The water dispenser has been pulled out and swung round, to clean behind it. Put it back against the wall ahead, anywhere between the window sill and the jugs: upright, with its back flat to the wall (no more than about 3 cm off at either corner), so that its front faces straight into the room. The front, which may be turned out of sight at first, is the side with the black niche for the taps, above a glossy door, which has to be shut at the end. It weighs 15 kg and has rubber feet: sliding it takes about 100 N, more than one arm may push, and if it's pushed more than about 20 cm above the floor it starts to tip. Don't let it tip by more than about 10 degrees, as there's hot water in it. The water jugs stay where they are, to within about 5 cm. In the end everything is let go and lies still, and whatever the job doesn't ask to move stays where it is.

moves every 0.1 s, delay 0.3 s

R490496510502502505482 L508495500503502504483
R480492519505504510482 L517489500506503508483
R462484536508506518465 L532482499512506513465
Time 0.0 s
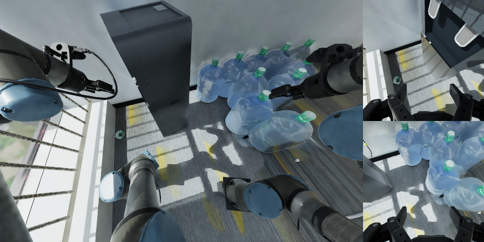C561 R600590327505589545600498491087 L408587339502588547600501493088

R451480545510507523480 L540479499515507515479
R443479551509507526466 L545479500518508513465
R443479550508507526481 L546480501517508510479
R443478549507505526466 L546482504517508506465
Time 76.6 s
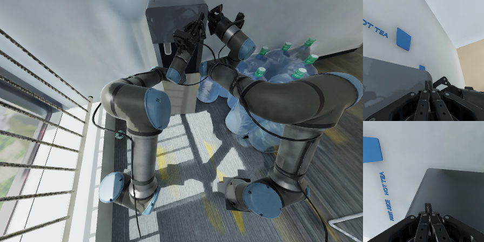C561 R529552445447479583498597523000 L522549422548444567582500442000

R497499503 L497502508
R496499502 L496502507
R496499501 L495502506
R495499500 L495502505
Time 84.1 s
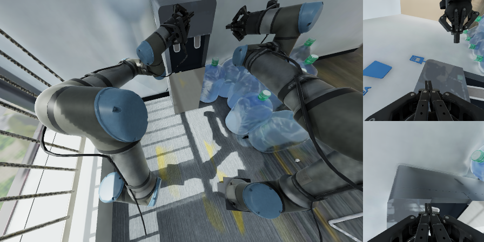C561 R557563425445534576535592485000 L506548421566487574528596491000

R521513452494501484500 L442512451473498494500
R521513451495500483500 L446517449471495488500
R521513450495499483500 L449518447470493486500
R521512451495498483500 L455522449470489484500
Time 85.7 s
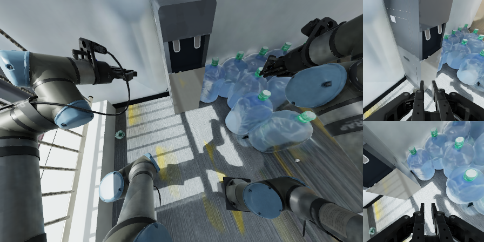C561 R589582353490582556593528475023 L439581359542558570587495452023

R517512457494491487525 L445505467480482513526
R512510469496494491535 L455497476485488512534
R508508477497495494527 L465495482489491510524
R503504489499498497517 L482496493495496505518
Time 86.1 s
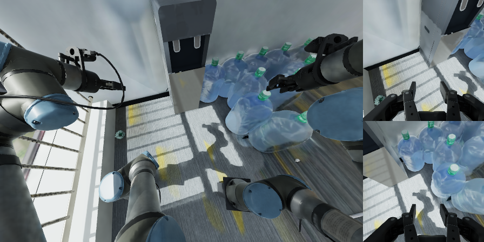C561 R596587334502587548599506485057 L419589345517581557598492482059

R501502495499499499505 L492498498498498502508
hold
hold
hold
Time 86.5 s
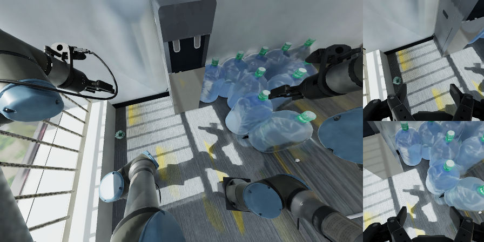C561 R599590327506589546600499490087 L408588339502588547600501493088

hold
hold
hold
hold
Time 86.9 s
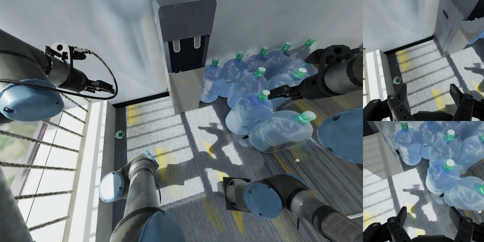C561 R599590327506589545600499490087 L408588339502588547600501493088

hold
hold
hold
hold
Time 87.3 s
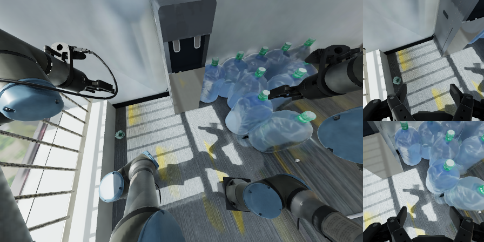C561 R599590327506589545600499490087 L408588339502588547600501493088

hold
hold
hold
hold
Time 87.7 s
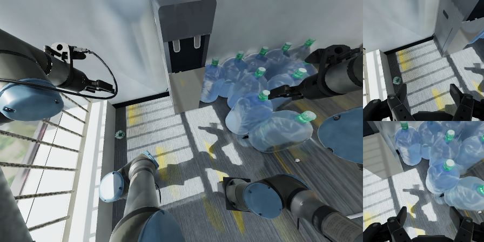C561 R599590327506589545600499490087 L408588339502588547600501493088

done
